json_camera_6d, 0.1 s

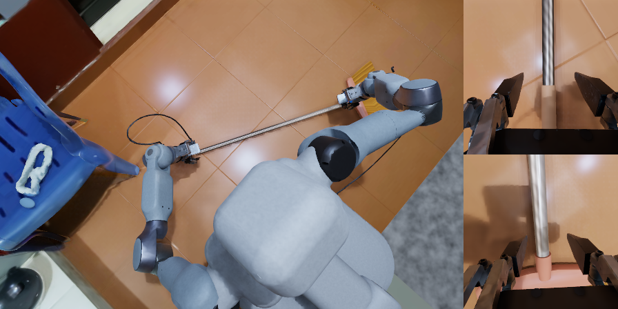R 537 -253 1443, -9 6 99, -30 -95 3, 53. L -162 -16 1379, 37 -9 93, 32 95 -4, 64. Camera 1435, 0 -17 -99
{"right": {"position": [0.537, -0.253, 1.443], "rotation": [-0.949, 0.299, -0.101, -0.303, -0.952, 0.034], "gripper": 0.053}, "left": {"position": [-0.162, -0.016, 1.379], "rotation": [0.875, -0.308, -0.375, 0.317, 0.948, -0.038], "gripper": 0.064}}

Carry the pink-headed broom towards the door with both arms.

{"right": {"position": [0.471, -0.224, 1.424], "rotation": [-0.943, 0.316, -0.103, -0.319, -0.947, 0.021], "gripper": 0.054}, "left": {"position": [-0.157, -0.015, 1.398], "rotation": [0.877, -0.309, -0.369, 0.315, 0.948, -0.044], "gripper": 0.055}}
